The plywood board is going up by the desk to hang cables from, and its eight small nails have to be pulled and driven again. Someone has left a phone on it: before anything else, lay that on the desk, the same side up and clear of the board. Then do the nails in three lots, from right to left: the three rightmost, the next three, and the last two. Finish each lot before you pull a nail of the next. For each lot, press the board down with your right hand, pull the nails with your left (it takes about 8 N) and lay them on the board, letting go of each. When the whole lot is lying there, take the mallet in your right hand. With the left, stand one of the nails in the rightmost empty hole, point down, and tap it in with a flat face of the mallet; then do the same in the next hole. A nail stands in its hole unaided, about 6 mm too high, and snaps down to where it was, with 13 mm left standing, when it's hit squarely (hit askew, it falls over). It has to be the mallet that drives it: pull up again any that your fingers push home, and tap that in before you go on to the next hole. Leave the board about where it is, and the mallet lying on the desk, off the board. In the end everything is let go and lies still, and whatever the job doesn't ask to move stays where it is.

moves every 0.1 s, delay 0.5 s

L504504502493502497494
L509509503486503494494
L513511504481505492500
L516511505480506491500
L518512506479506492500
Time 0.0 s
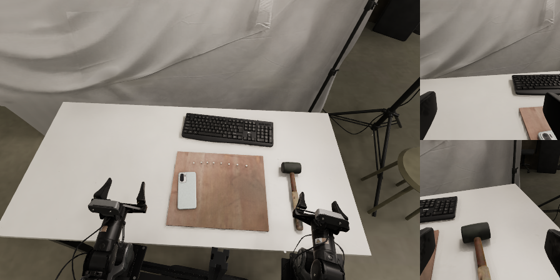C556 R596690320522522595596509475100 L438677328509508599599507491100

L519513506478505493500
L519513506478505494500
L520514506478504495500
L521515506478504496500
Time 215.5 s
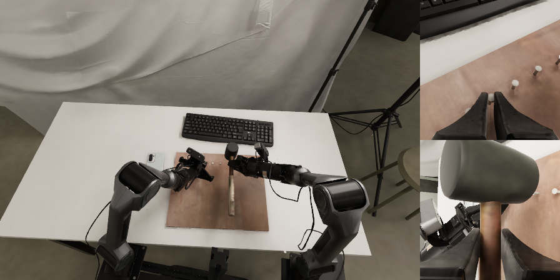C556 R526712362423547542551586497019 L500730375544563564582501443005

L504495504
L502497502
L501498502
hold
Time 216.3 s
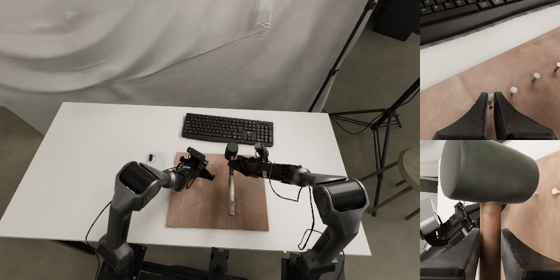C556 R526712362423547542551586497019 L502729376544562565583500444005

L499506496500501500495
L499506496
L499507496
L499508496
L499508496
L499508496
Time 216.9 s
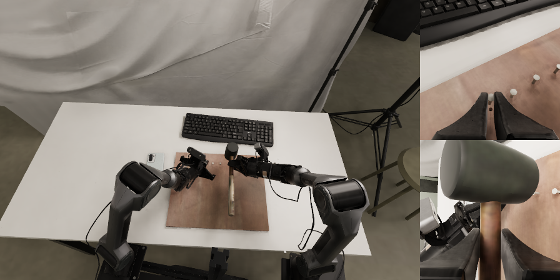C556 R526712362423547542551586497019 L502729377545561566583500444005

L500507497
L500507497
L500508497
L500509497
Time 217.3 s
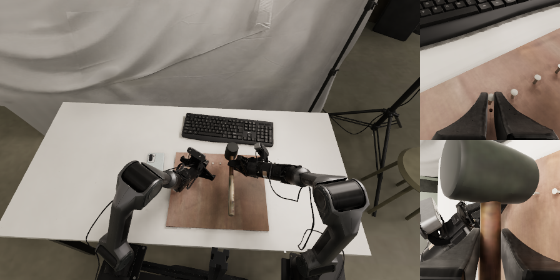C556 R526712362423547542551586497019 L502730377545560566583500444005

L500509497
L500510496497501501495
L499511496497501501495
L499512495497501501495
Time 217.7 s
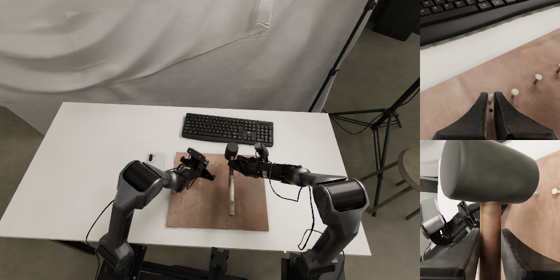C556 R526712362423547542551586497019 L502730377545559567583500444005

L498513494496501502495
L498514494496501502495
L497515494496501502495
L497517493496500502495
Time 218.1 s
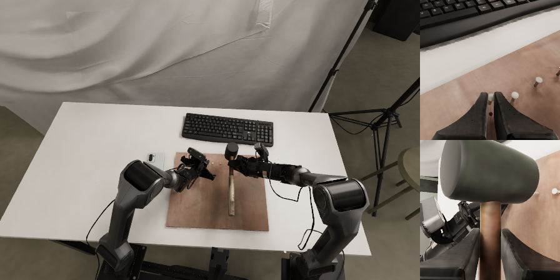C556 R526712362423547542551586497019 L503730378546558567583500444005

L500500500500500500495
L500500500
L499502499
L500502499
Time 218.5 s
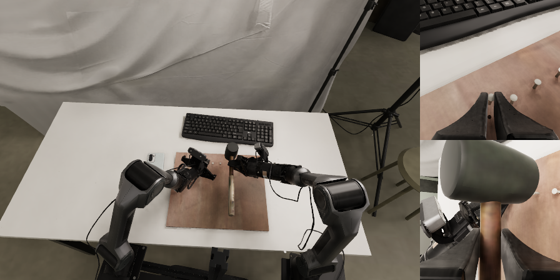C556 R526712362423547542551586497019 L504730378547557567582500443005

L498501496
L496501494
L493500492
L493500491
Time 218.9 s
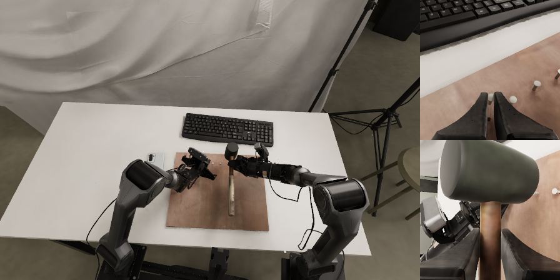C556 R526712362423547542551586497019 L504730378547557568582500443005

L494500492
L496500494
L497500495
L498500496
L498500496
L498500497
L499500498
